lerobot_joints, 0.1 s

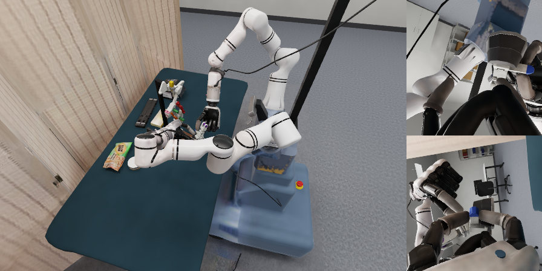R joints 134 -60 -20 -90 39 -38 103, 313 169 321, 33 94 0, -15 5 -99, 12, tips 14 97 113, 4 114 148, -8 77 94, -25 82 78, -43 76 77. L joints -53 -59 -63 -30 28 -105 46, 307 237 362, -88 -33 -34, 43 -86 -29, 55, tips 23 88 127, 44 134 144, 34 76 79, 51 74 70, 61 81 51. Camera 133 785 1053, 15 -63 -76, -97 -24 0
{"right_j1.pos": 134.3, "right_j2.pos": -59.8, "right_j3.pos": -20.0, "right_j4.pos": -89.7, "right_j5.pos": 39.4, "right_j6.pos": -37.6, "right_j7.pos": 103.0, "right_grip.pos": 12, "right_thumb_x.pos": 14.2, "right_thumb_y.pos": 96.7, "right_thumb_z.pos": 112.8, "right_index_x.pos": 4.5, "right_index_y.pos": 113.6, "right_index_z.pos": 147.8, "right_middle_x.pos": -8.0, "right_middle_y.pos": 77.4, "right_middle_z.pos": 93.8, "right_ring_x.pos": -24.7, "right_ring_y.pos": 81.6, "right_ring_z.pos": 77.5, "right_little_x.pos": -43.2, "right_little_y.pos": 75.6, "right_little_z.pos": 77.1, "left_j1.pos": -53.3, "left_j2.pos": -58.9, "left_j3.pos": -63.3, "left_j4.pos": -30.1, "left_j5.pos": 28.5, "left_j6.pos": -105.2, "left_j7.pos": 46.2, "left_grip.pos": 55, "left_thumb_x.pos": 23.3, "left_thumb_y.pos": 87.9, "left_thumb_z.pos": 127.2, "left_index_x.pos": 44.3, "left_index_y.pos": 133.7, "left_index_z.pos": 144.5, "left_middle_x.pos": 34.2, "left_middle_y.pos": 75.6, "left_middle_z.pos": 78.7, "left_ring_x.pos": 51.0, "left_ring_y.pos": 74.4, "left_ring_z.pos": 69.8, "left_little_x.pos": 60.8, "left_little_y.pos": 80.5, "left_little_z.pos": 51.3}

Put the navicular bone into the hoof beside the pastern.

{"right_j1.pos": 135.0, "right_j2.pos": -56.7, "right_j3.pos": -20.3, "right_j4.pos": -87.8, "right_j5.pos": 37.5, "right_j6.pos": -37.6, "right_j7.pos": 101.2, "right_grip.pos": 0, "right_thumb_x.pos": 14.1, "right_thumb_y.pos": 96.5, "right_thumb_z.pos": 113.6, "right_index_x.pos": 4.5, "right_index_y.pos": 113.2, "right_index_z.pos": 147.7, "right_middle_x.pos": -8.0, "right_middle_y.pos": 77.4, "right_middle_z.pos": 93.8, "right_ring_x.pos": -24.7, "right_ring_y.pos": 81.6, "right_ring_z.pos": 77.5, "right_little_x.pos": -43.2, "right_little_y.pos": 75.6, "right_little_z.pos": 77.0, "left_j1.pos": -53.4, "left_j2.pos": -58.8, "left_j3.pos": -63.1, "left_j4.pos": -30.1, "left_j5.pos": 28.2, "left_j6.pos": -105.1, "left_j7.pos": 46.2, "left_grip.pos": 62, "left_thumb_x.pos": 23.3, "left_thumb_y.pos": 88.1, "left_thumb_z.pos": 127.0, "left_index_x.pos": 44.3, "left_index_y.pos": 133.0, "left_index_z.pos": 144.4, "left_middle_x.pos": 34.2, "left_middle_y.pos": 75.6, "left_middle_z.pos": 78.6, "left_ring_x.pos": 50.9, "left_ring_y.pos": 74.4, "left_ring_z.pos": 69.8, "left_little_x.pos": 60.8, "left_little_y.pos": 80.5, "left_little_z.pos": 51.3}
